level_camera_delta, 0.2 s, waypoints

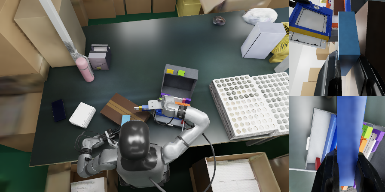R 86 917 421, -7 95 29, -2 -29 96, 17. L -155 1023 328, 87 8 49, -3 99 -11, 17. Camera 1120, -2 88 47, 100 2 0

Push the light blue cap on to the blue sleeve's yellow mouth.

R500500500500500500483 L502476513481493498483
